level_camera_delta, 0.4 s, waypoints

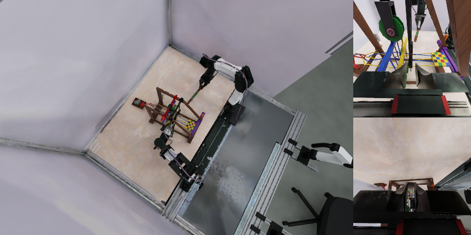R 200 1186 597, -17 96 -23, 78 -1 -62, 16. L -23 1147 291, 46 0 89, 89 1 -46, 23. Camera 1298, 1 96 28, 100 -1 0

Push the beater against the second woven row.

R499501500499499500484 L499500501499499498496
